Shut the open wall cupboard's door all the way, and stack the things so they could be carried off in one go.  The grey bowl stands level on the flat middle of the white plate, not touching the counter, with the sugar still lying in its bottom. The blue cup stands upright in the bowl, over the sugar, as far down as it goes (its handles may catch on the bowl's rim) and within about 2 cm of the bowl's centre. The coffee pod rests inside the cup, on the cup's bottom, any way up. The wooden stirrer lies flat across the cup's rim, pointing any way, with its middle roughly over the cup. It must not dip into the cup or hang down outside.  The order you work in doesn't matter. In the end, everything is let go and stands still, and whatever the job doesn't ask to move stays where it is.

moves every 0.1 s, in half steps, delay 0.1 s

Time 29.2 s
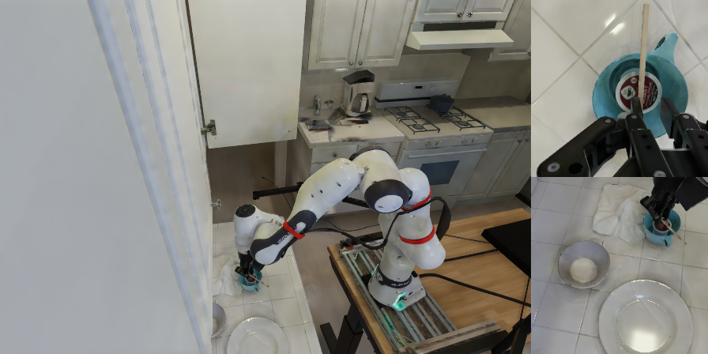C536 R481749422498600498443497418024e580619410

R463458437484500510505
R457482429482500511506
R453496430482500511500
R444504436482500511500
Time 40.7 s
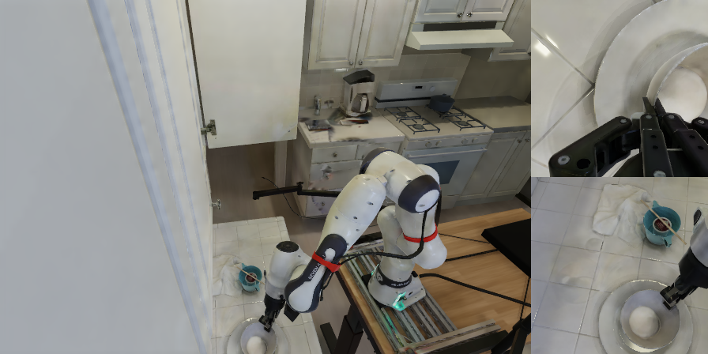C536 R501758371482595473446468422003e588615403

R492502500
R492502500
R492502500
R492502502
R492502502
R492502502
R492502500
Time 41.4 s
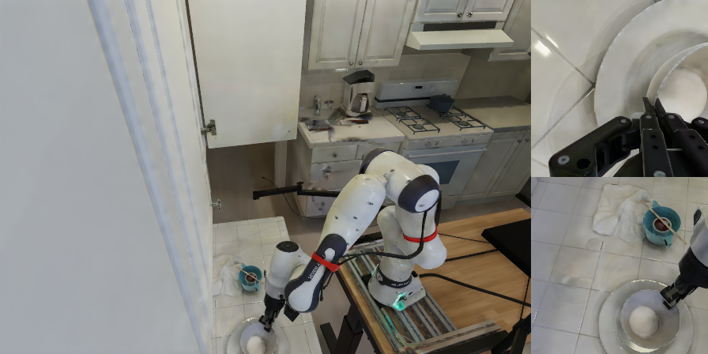C536 R501758371482595473446468422003e588615403

R494502500
R493502498
R493502498500500500521
R493502498500500500521
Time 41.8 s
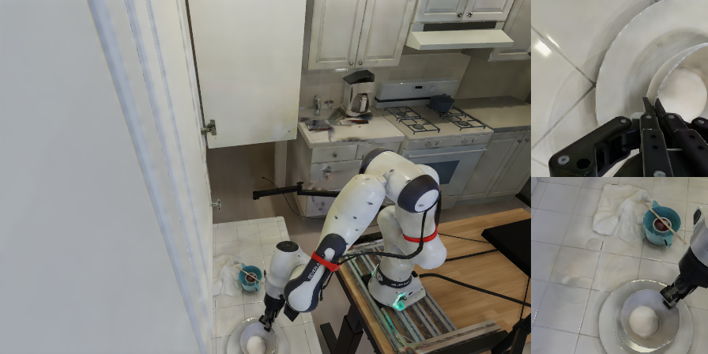C536 R501758371482595473446468422005e588615403

R493502498500500500519
R496504499500500500510
R496504499
R496504501
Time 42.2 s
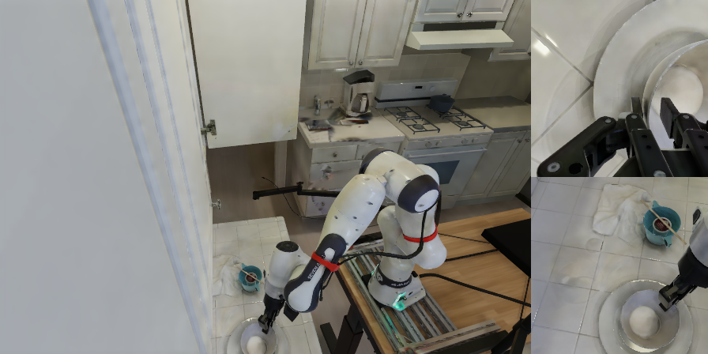C536 R500758371481595473446468422024e588615403

R496504501
R496506501
R498506501
R498504501
R498504501
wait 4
R506478509
R514452515
R521422534
R532398552
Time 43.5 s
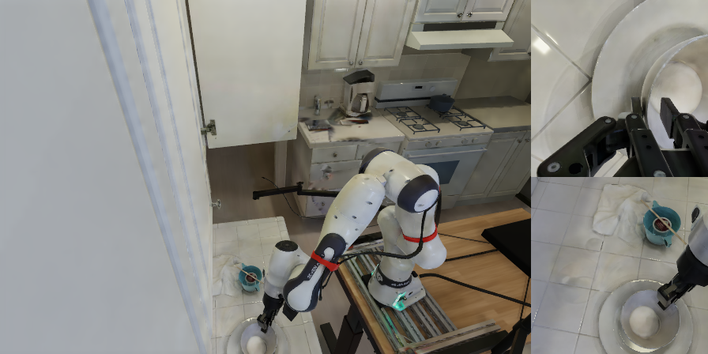C536 R498755373480594474447467422024e590614405

R535412569500500494500
R534434582502502491500
R526462590501502489500
R520482592503502489500
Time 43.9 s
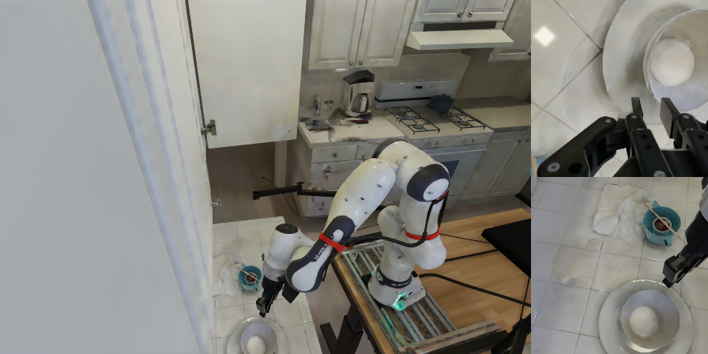C536 R498744383479594475446467422024e597610410

R513494590503500489500
R509496589504496491500
R504494586504496491500
R498492585504496491500
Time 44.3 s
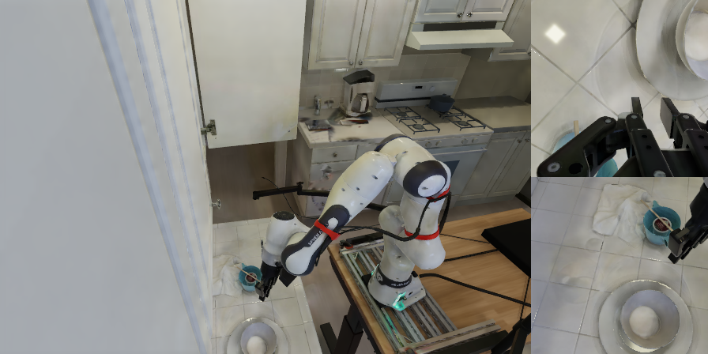C536 R497745397481595477444470422024e598610413

R494492586504496491500
R492494587504496491500
R490498587504496491500
R490502587504496491500
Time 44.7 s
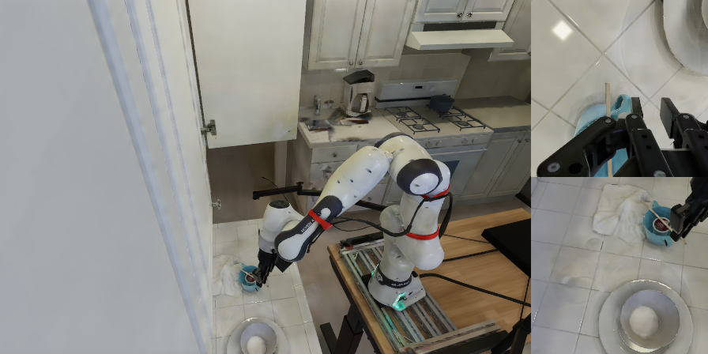C536 R494743410482596478444472422024e597610416

R490506587506496490500
R491510585506496490500
R495510561504496491500
R497516552502496491500
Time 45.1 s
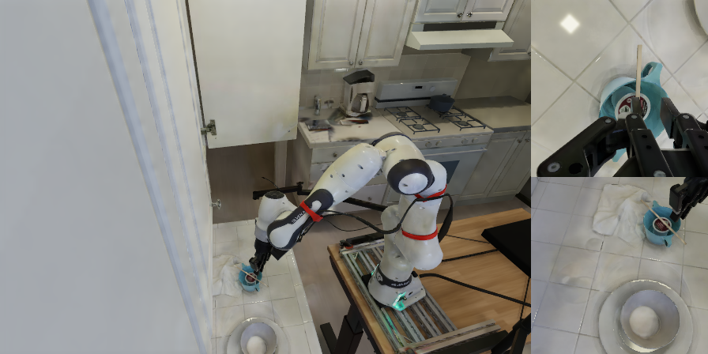C536 R491744423483596480444474422024e594611417

R499520544502494491500
R500520541502496491500
R501518535500496492500
R503518528500498492500
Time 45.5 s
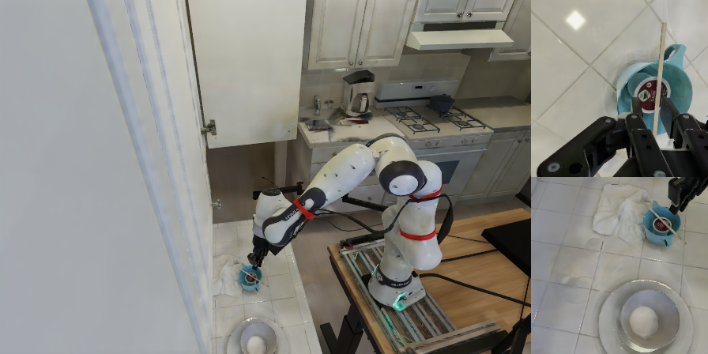C536 R490747429484597481444475421024e590613418

R503516520498498492500
R505516513498498494500
R505516511498498494500
R504514509497498495500
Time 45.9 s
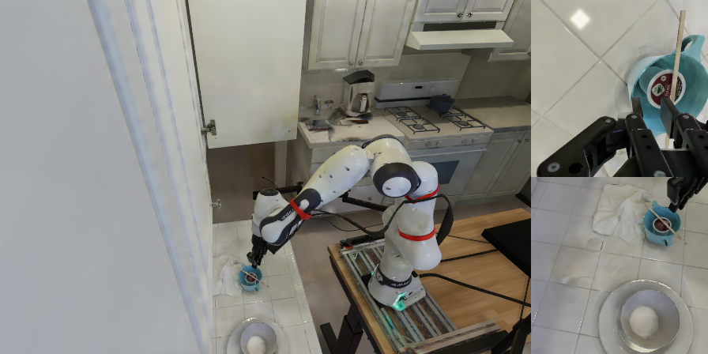C536 R490750432485597482444477420024e587614418

R503514512
R503512510
R503508505
R504502501
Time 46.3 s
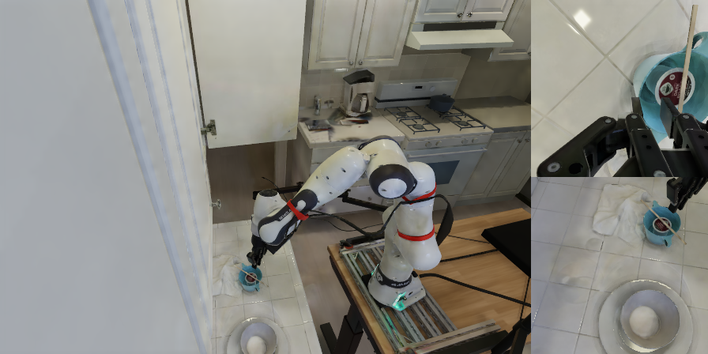C536 R489752433486597482445477420024e586615419

R506500498
R506498498
R507496496
R508496498
R508498498
R508498498
R508498498
R508498498
R508498498
R508498498
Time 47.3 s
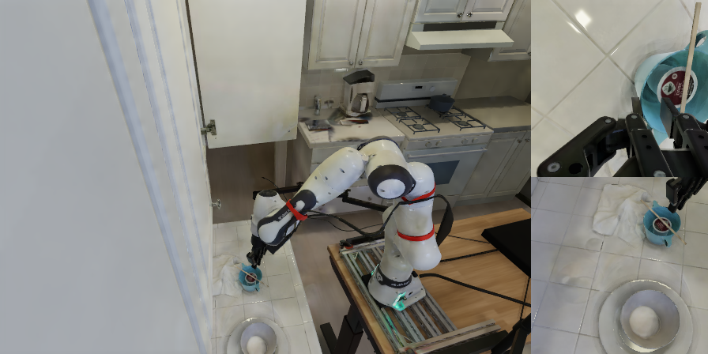C536 R489752433486597482445477420024e585615419

R506496498
R502496499
hold
hold
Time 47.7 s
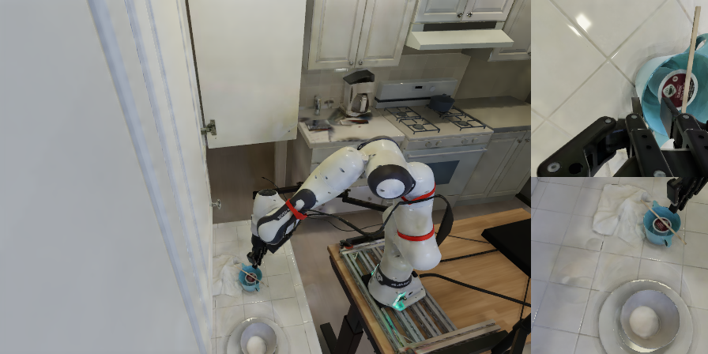C536 R490752433487597481444477420024e585615419

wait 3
R501508498
R501516498
R501522498
R499526498
R498528499
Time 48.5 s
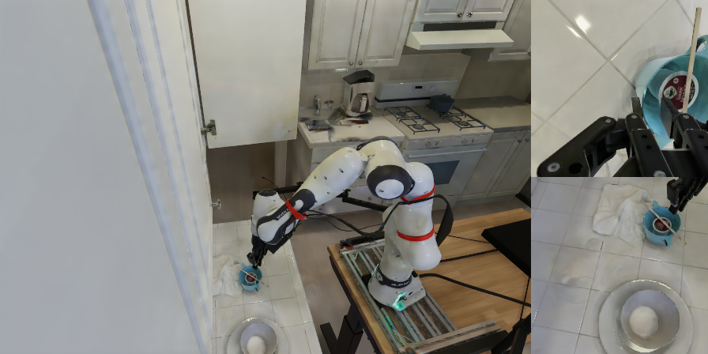C536 R490753433488597480444476420024e584616419

R496526499
R494526500
R492522500
R490516503
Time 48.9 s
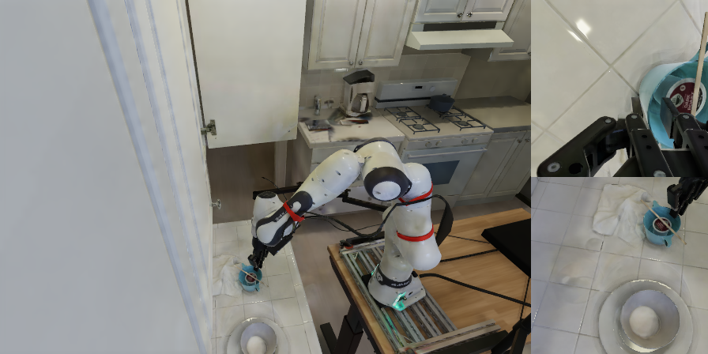C536 R491756433489597479444476420024e583617418

R488512503505502505500
R489508505505502505500
R490508503505502505500
R490506503505502505500
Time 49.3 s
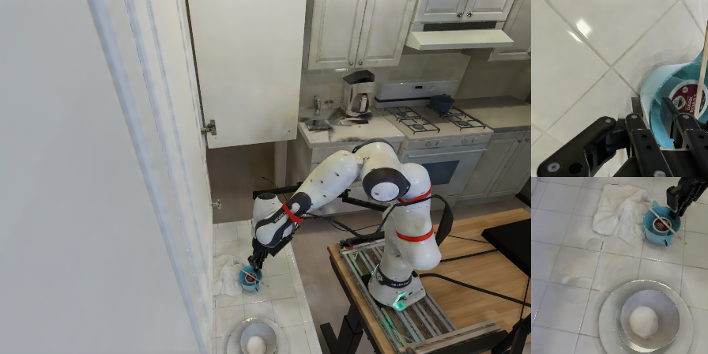C536 R491757433489597479444476420024e582617418

R490506503505502505500
R490506503505502505500
R492508502
R492508502
R496508501
R497506503
R497504503
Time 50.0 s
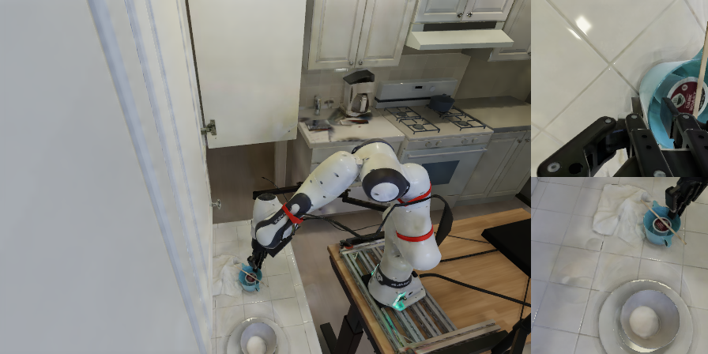C536 R490757433488597480445477420024e581617418

R501504502
hold
R500504500500502500476
R500504500500502500476
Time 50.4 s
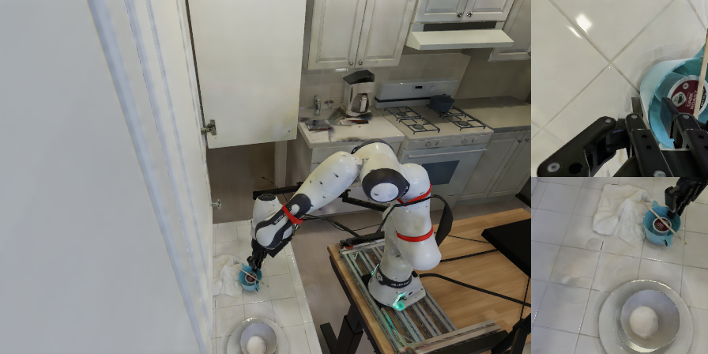C536 R490757433487597481445477420022e581617418

R500504500500502500478
R500504500500502500488
hold
hold
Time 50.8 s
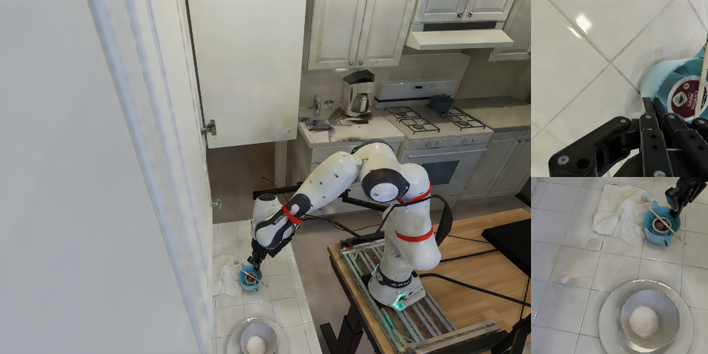C536 R490758433487597480444477420004e581617418

hold
R502480499
R506456500
R511422487
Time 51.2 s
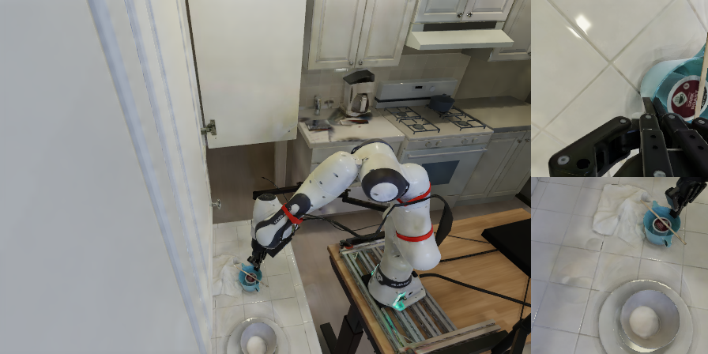C536 R490757433487597480444477421004e582617418

R516392475
R524392448
R533406427
R539428413
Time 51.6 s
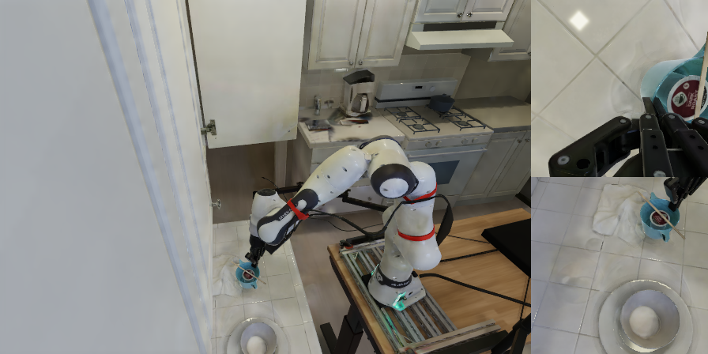C536 R488746428485597481444476421004e588614418

R542446408
R542454408
R539456411
R537454414
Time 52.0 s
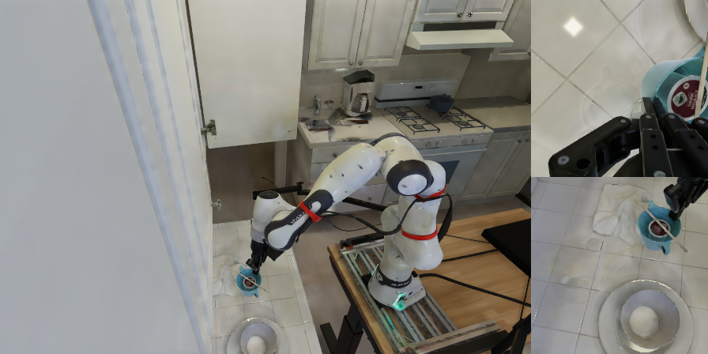C536 R490741414486597480444476421004e595611416

R536452416
R534452417
R534452417
R535454419
